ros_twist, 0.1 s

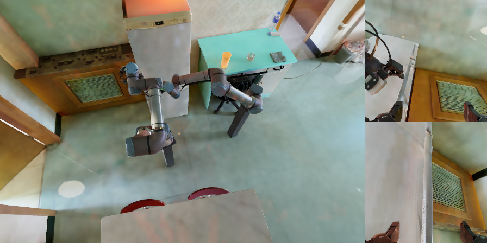R 502 379 179, 78 38 -50, -44 90 0, 88. L 376 515 406, 46 2 -89, 0 100 2, 88. Camera -668 588 1579, 42 -20 -88, -43 -90 0

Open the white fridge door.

right_twist: {linear: {x: 0.000, y: 0.000, z: 0.000}, angular: {x: 0.00, y: 0.00, z: 0.00}}
right_gripper: {position: 0.088}
left_twist: {linear: {x: 0.000, y: 0.000, z: 0.000}, angular: {x: 0.00, y: 0.00, z: 0.00}}
left_gripper: {position: 0.088}
